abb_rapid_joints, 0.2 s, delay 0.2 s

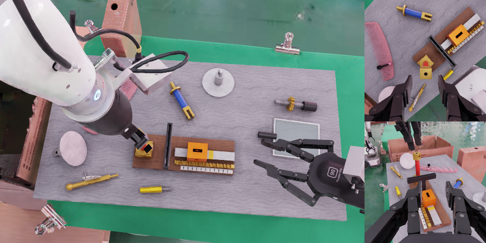R joints -105 28 102 45 -9 -84 -30, 412 -132 347, 31 93 -21, 95 -32 1, 35. L joints 23 -83 -31 -74 27 57 -75, 440 110 334, 13 -12 -98, -67 -74 0, 42. Camera 232 3 990, 34 3 -94, 8 -100 0
T_ROB_R: MoveAbsJ [-104.6,28.2,102.4,45.2,-8.7,-84.3,-30.0], vmax, fine, tool0;
T_ROB_R: g_MoveTo 35.3;
T_ROB_L: MoveAbsJ [23.2,-83.5,-31.4,-74.1,27.4,57.1,-75.5], vmax, fine, tool0;
T_ROB_L: g_MoveTo 41.8;

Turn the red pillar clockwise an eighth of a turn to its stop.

T_ROB_R: MoveAbsJ [-104.6,28.2,102.2,45.3,-8.7,-84.2,-30.0], vmax, fine, tool0;
T_ROB_R: g_MoveTo 35.9;
T_ROB_L: MoveAbsJ [24.8,-83.9,-30.7,-75.3,27.9,54.1,-76.0], vmax, fine, tool0;
T_ROB_L: g_MoveTo 42.0;
